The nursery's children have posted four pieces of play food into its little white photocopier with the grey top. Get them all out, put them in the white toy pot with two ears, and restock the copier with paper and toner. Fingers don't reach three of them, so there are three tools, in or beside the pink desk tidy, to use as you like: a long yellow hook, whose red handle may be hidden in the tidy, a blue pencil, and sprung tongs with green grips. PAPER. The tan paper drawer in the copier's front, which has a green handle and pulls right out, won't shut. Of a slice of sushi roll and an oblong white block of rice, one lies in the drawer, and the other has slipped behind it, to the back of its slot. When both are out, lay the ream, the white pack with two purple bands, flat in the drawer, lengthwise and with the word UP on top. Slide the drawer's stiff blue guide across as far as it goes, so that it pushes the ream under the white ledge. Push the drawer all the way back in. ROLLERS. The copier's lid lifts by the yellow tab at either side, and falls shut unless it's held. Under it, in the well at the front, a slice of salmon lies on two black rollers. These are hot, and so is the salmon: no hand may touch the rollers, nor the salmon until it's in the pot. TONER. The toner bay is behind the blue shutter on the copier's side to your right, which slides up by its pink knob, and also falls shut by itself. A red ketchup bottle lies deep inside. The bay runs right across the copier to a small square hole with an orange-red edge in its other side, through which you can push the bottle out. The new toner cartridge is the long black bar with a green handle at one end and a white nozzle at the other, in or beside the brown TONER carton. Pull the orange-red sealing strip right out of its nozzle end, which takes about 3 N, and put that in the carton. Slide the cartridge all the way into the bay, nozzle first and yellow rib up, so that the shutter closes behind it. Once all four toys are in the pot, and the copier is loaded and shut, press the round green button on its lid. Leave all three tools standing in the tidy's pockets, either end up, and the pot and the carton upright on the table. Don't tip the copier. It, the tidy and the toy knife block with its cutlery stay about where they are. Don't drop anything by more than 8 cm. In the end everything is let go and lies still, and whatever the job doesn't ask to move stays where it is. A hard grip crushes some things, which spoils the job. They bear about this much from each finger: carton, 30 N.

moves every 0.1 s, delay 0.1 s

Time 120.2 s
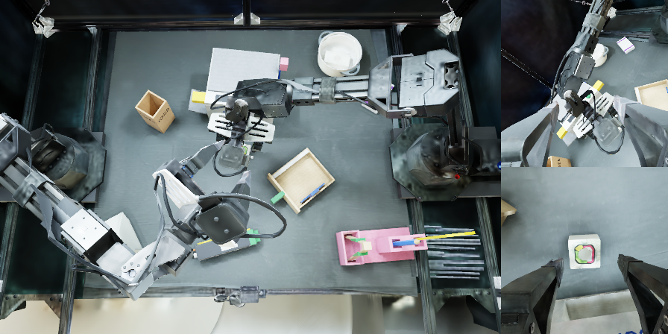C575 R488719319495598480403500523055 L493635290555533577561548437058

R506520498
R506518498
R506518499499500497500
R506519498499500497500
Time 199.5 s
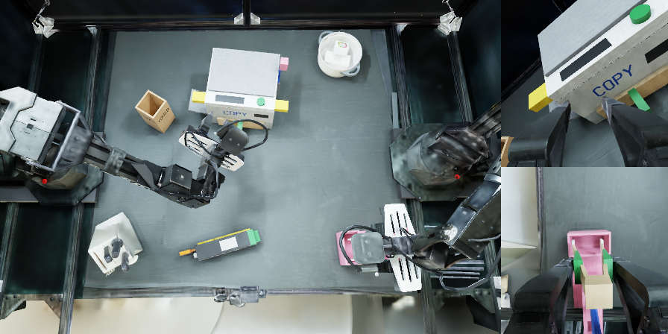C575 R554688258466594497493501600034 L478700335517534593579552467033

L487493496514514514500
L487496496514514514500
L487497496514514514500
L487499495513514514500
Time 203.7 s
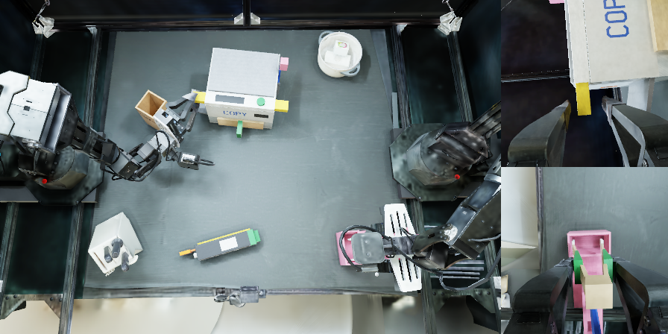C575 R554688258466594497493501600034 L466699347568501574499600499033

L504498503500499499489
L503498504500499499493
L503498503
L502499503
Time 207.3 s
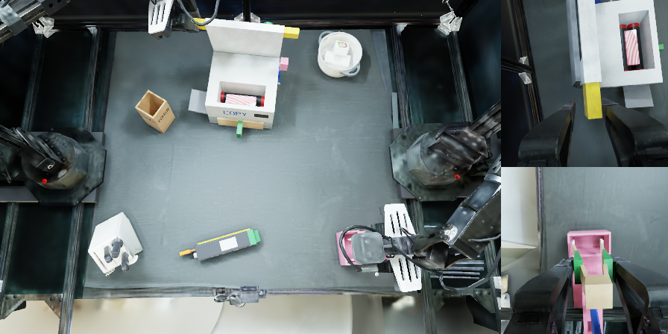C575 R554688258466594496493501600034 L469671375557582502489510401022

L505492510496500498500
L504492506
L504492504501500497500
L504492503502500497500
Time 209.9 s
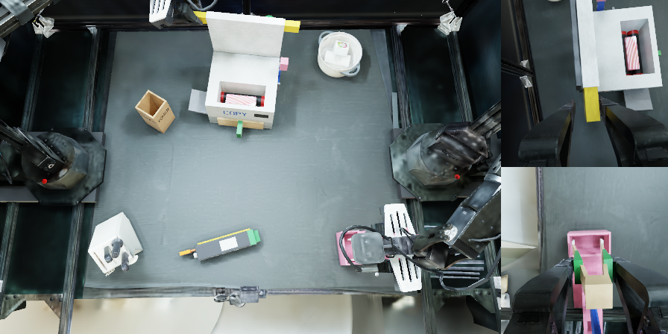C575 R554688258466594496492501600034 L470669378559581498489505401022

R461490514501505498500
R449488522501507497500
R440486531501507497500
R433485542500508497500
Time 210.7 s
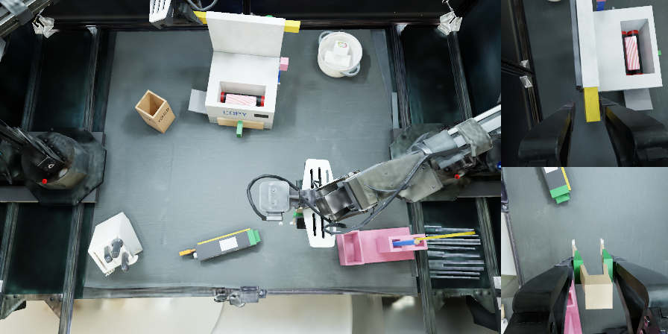C575 R515678280471596501502500600034 L470669378559581498489505401022

R443483599498507501500
R454484604498506502500
R464485604498505503500
R476487600499505503500
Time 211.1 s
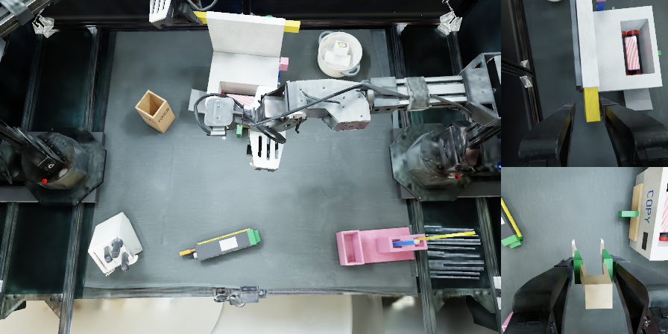C575 R495674314471596502508501600034 L470669378559581498489505401022

R485488591499504504500
R493489577500503504500
R497490559500502504500
R499492536499501503500
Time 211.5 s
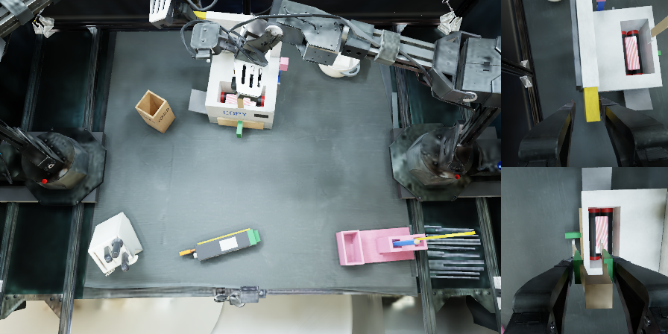C575 R489671345469595503512501599034 L470669378559581498489505401022

R499494516
R499494505
R499494501
R499495500
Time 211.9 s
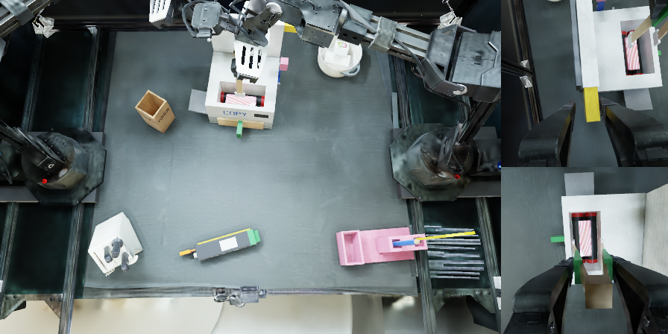C575 R489671351468595503512501599034 L470669378559581498489505401022

R499495500
R500496501
R500497500
R501497502
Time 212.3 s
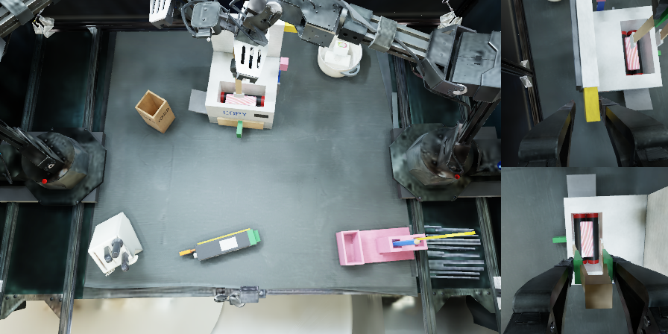C575 R488670351467594502512502599034 L470669378559581498489505401022

R501497502
R500497501
R500497500
R500498500
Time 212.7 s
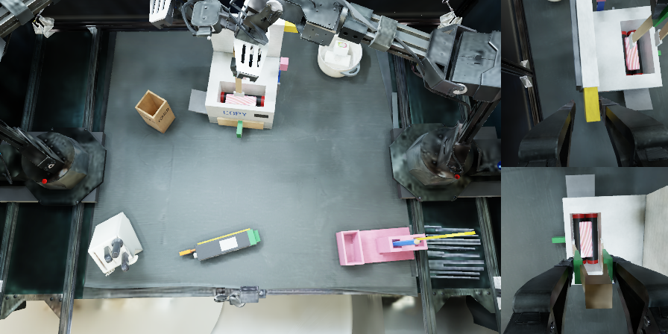C575 R488670351467594502512502599034 L470668378559581498489505401022

hold
R500498499
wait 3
R500504500
R500509499
R501514499
R502516498
R502517499
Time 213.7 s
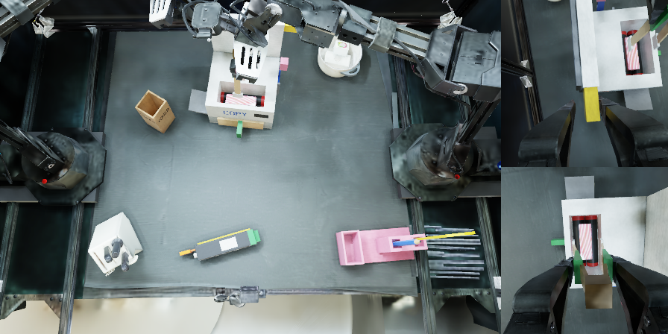C575 R488672351466594502512502599034 L470668378559581498489505401022

R501517498
R501517497
R501516498
R501517498
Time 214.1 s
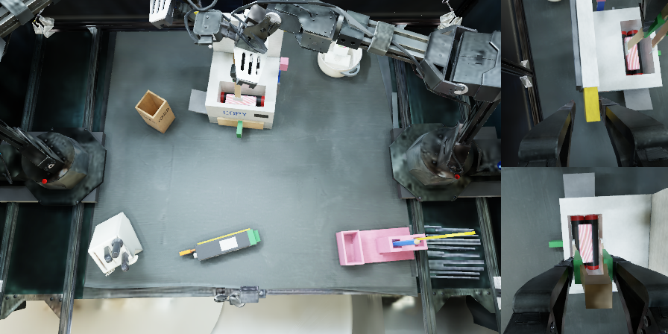C575 R488677351466594503513502599034 L470668378559581498489505401022

R501517498
R501517497
R502518497
R502519497
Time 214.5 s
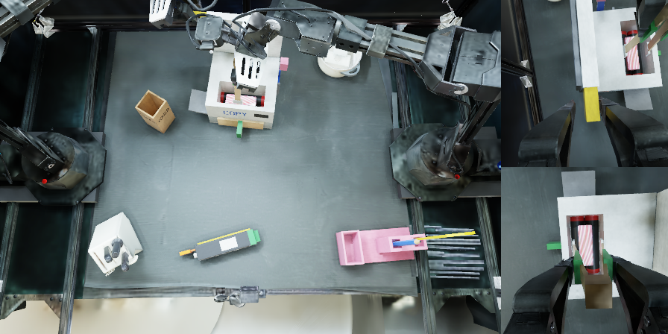C575 R488681352465594503513502599034 L470668378559581498489505401022

R501517497
R502515498
R502513498
R502513498
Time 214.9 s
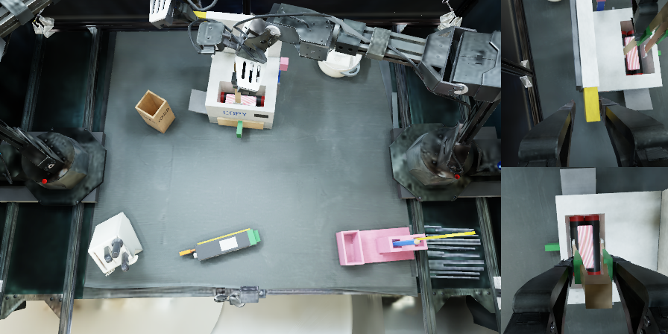C575 R488684352465594503513502599034 L470668378559581498489505401022

R502514498
R502514497
R502514498
R502515498
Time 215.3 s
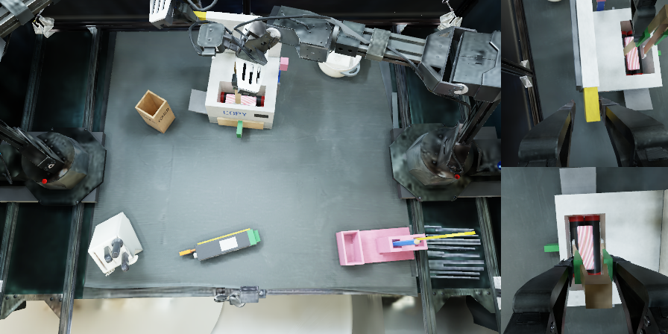C575 R488686352464593503513502599034 L470668378559581498489505401022

R502513497
R502512497
R502511498
R502511498
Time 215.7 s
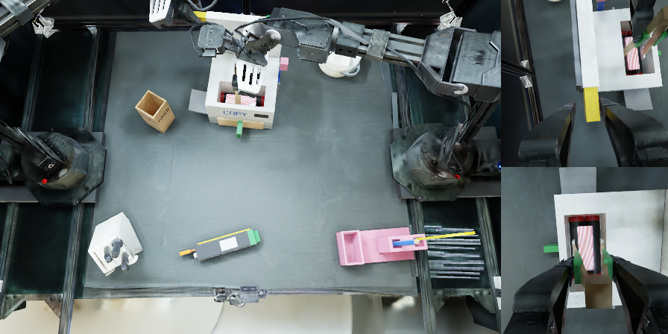C575 R488687352464593503513502599034 L470668378559581498489505401022

R502511497
R502511498
R501509497
R501507498
R500504498
R500503499
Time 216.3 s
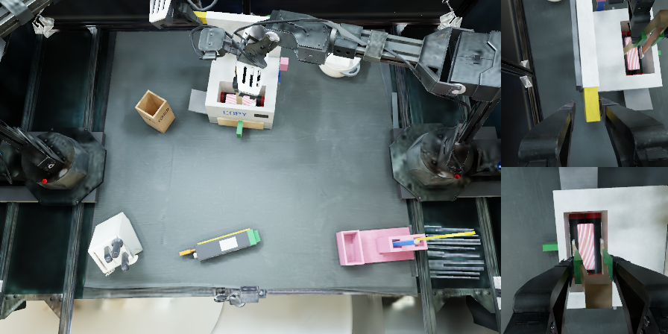C575 R488689351466594502513502599034 L470668378559581498489505401022

hold
hold
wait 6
R500500501501500500483
R501500500501500500483
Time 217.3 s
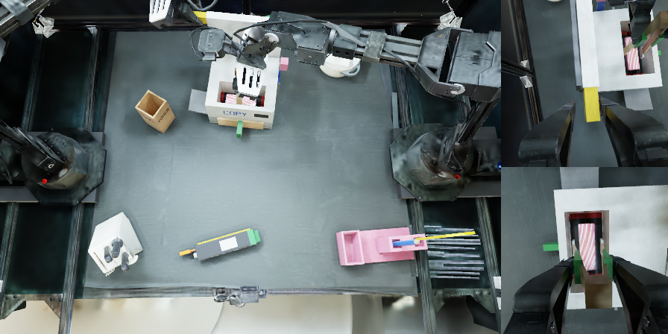C575 R488689351466594502512502599031 L470668378559581498489505401022

R500500501501500500489
R501500500500500500490
R501500500500500500490
R501500500500500500490
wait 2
R501495501
R501489500
R501484500
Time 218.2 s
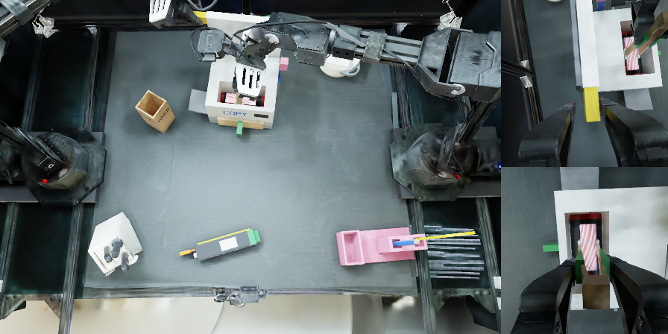C575 R488689351466594503512502599027 L470668378559581498489505401022

R499479501
R497475502
R496473502
R496472502501501503490
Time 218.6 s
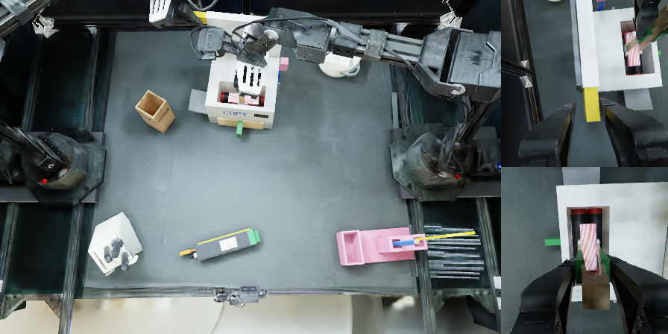C575 R489687350469595502511502599027 L470668378559581498489505401022

R497471502501501503490
R497471502501501503490
R496470501501500504490
R496469501501500504490
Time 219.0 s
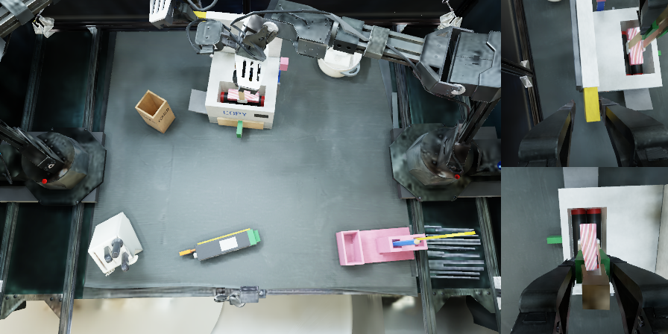C575 R489682351469595502512502599027 L470668378559581498489505401022

R497469501501500504490
R497474501501501504490
R497480501501501503490
R497483501501501503490
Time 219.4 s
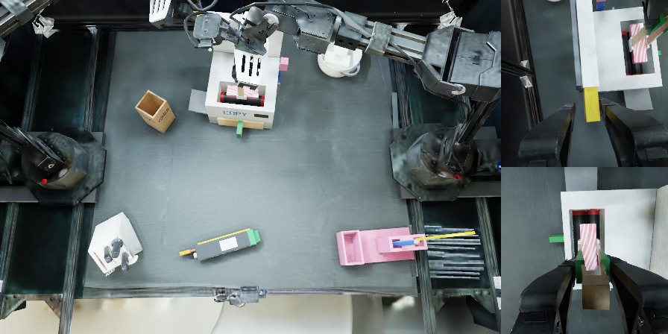C575 R489677351469595502512502599027 L470668378559581498489505401022

R498486501501500503490
R497486501501500504490
R498488501501500503490
R498488501501500503490
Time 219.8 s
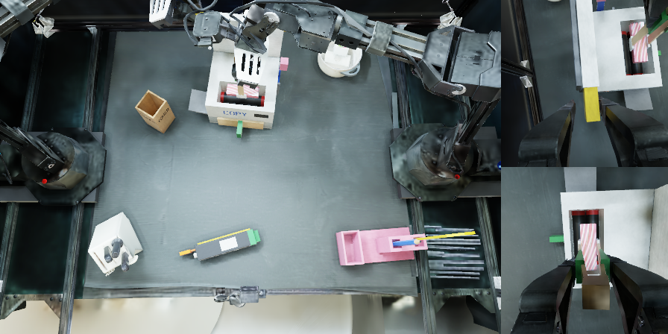C575 R489676351469595502512502599027 L470668378559581498489505401022

R499493500
R499495500
hold
hold
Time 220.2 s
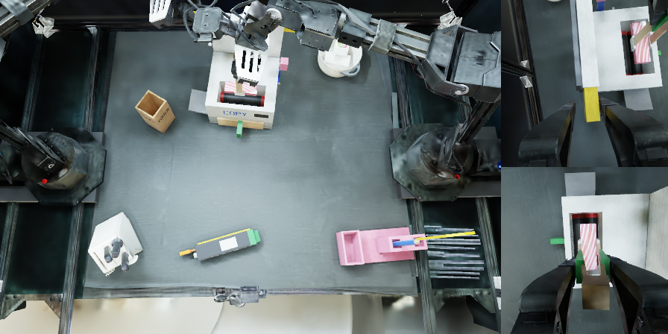C575 R488673351467594503512501599027 L470668378559581498489505401022

hold
hold
R510491503
R533467506499501499490
R564440508
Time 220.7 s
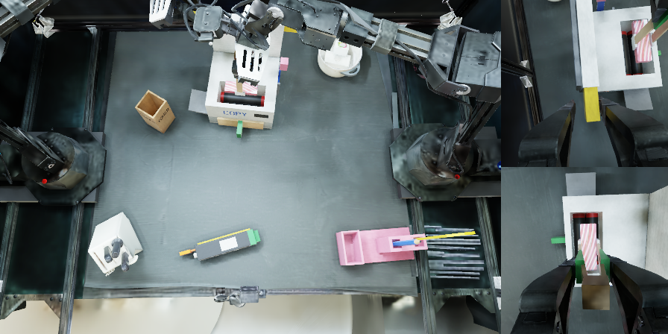C575 R490671350466594502511502599027 L470668378559581498489505401022

R587429508
R590436502499502498490
R568460497498501497490
R535487496498500496490
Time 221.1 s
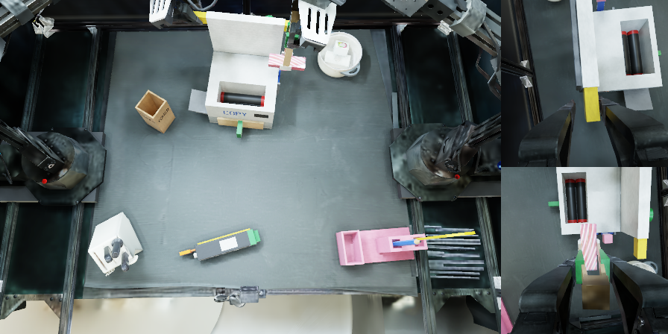C575 R517645353465594503513501599027 L470668378559581498489505401022

R511505499498500496490
R502512501498500496490
R500512502498500497490
R500511502498500497490
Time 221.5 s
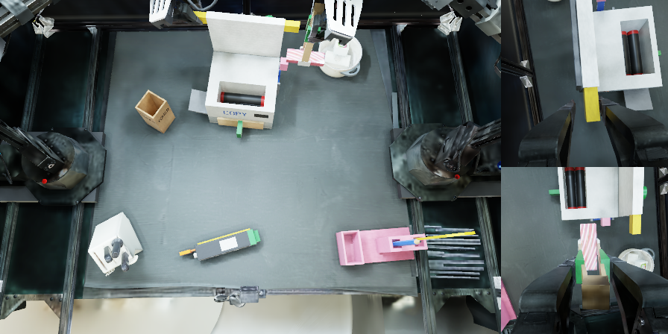C575 R522641352465594503513502599027 L470668378559581498489505401022

R500511502499500497490
R500509501
R499507502
R499505502
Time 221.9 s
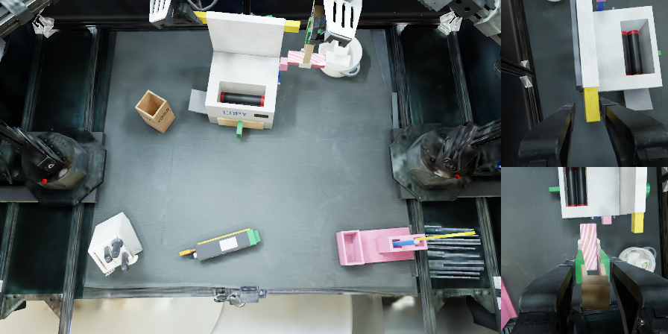C575 R523643352467594502513502599027 L470668378559581498489505401022

R499503501
R499502502
hold
hold
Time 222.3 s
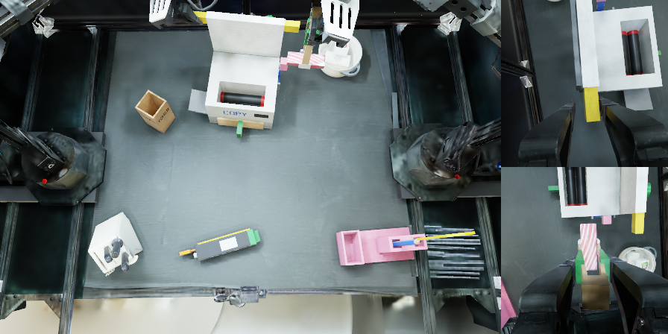C575 R522644352468595502513502599027 L470668378559581498489505401022

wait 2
R502504505
R507516518
R517533536499502500490
R530548551499504500490
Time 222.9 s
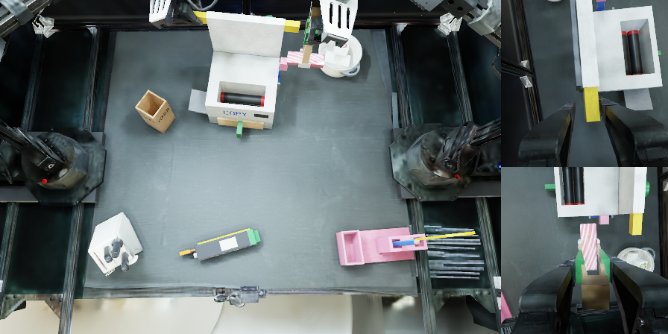C575 R523648356468595502512502599027 L470668378559581498489505401022

R543558558500506501490
R553562556500507502490
R559560547501508503490
R559554537501508503490
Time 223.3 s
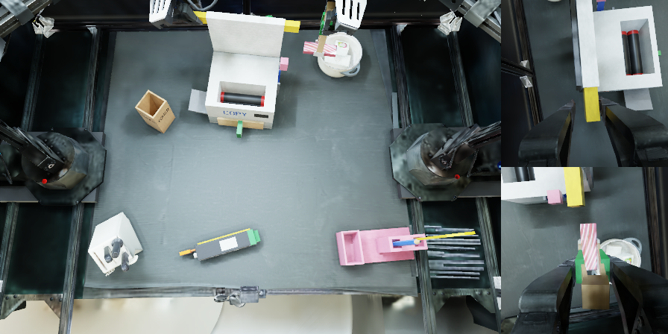C575 R538670376469595503517503598027 L470668378559581498489505401022

R551543524502507502490
R534527512501505502490
R515510503501503502490
R503500499
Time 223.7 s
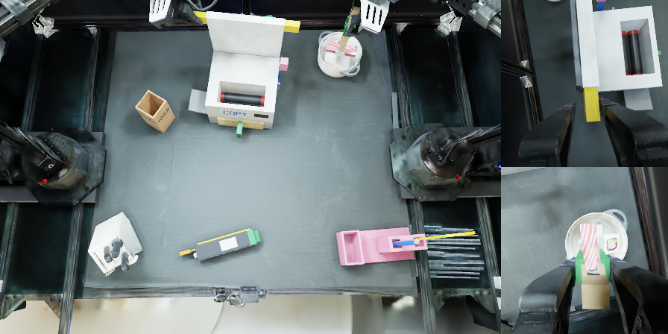C575 R554685386468595506525502597027 L470668378559581498489505401022

R499496498
R499496498
R499496498
R499497499
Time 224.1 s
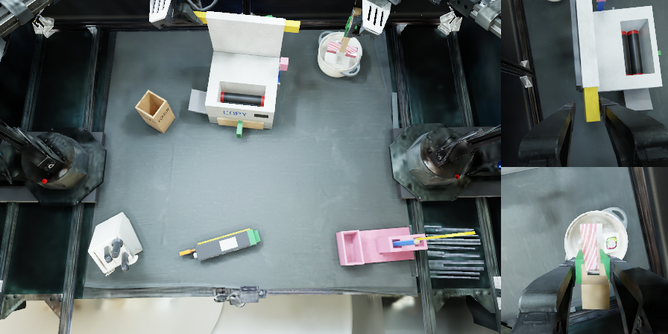C575 R554686386467594507526502597027 L470668378559581498489505401022

R499498499
hold
hold
hold
